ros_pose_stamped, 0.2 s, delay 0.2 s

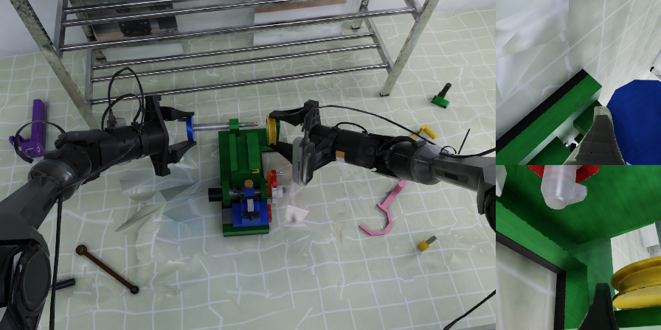R 489 -53 69, 60 73 -32, 50 -3 87, 58. L 509 119 77, 50 -67 -55, 71 -4 70, 52. Camera 92 59 676, 47 -7 -88, -14 -99 0
right_pose: {position: {x: 0.4886, y: -0.0528, z: 0.0689}, orientation: {x: 0.425, y: 0.692, z: 0.578, w: 0.079}}
right_gripper: {position: 0.0584}
left_pose: {position: {x: 0.5088, y: 0.1189, z: 0.0772}, orientation: {x: 0.720, y: 0.504, z: 0.014, w: 0.476}}
left_gripper: {position: 0.0518}

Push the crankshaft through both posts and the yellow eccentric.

right_pose: {position: {x: 0.4886, y: -0.0529, z: 0.0687}, orientation: {x: 0.425, y: 0.692, z: 0.578, w: 0.079}}
right_gripper: {position: 0.0171}
left_pose: {position: {x: 0.5085, y: 0.1074, z: 0.0773}, orientation: {x: 0.721, y: 0.502, z: 0.013, w: 0.478}}
left_gripper: {position: 0.0107}
